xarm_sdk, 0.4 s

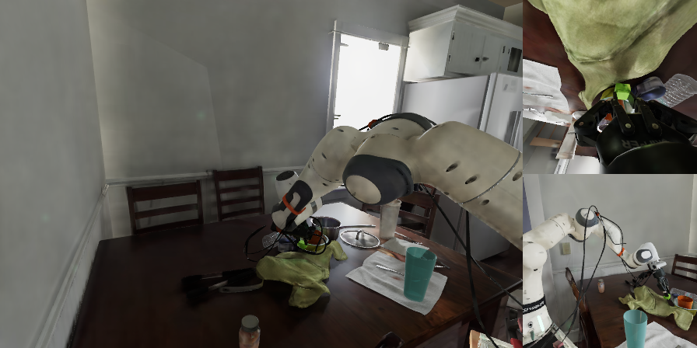R 656 -341 87, -2 -44 -90, 99 10 -7, 32. Camera 200 552 586, 59 -78 -21, -79 -61 3
arm.set_servo_cartesian([656.1, -341.3, 87.0, -175.3, 25.9, 97.5])
arm.set_gripper_position(303)

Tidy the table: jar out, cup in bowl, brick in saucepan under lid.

arm.set_servo_cartesian([658.6, -384.1, 135.1, -177.4, 28.1, 107.0])
arm.set_gripper_position(2)
